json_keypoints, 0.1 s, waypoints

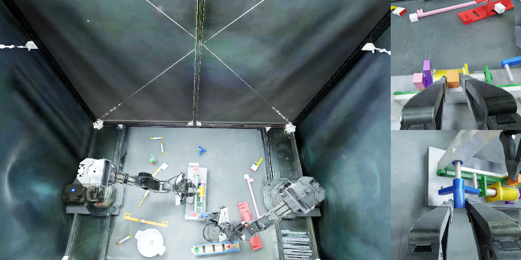R -100 -68 80, 40 68 -61, 86 -3 52, 13. L 17 -15 90, 0 -91 -41, -100 4 -9, 13. Camera -219 19 1244, 45 -2 -89, 1 -100 2
{"right": {"points": [-147.8, -150.0, 153.5, -114.6, -67.4, 71.4, -86.0, -68.5, 88.6]}, "left": {"points": [17.1, 93.9, 139.9, 0.5, -14.7, 88.8, 33.8, -16.0, 91.7]}}

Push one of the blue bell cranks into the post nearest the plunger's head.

{"right": {"points": [-147.5, -140.2, 153.1, -108.4, -57.8, 74.5, -91.3, -58.5, 84.8]}, "left": {"points": [16.9, 93.9, 140.1, 7.0, -15.0, 89.6, 26.9, -15.8, 91.4]}}
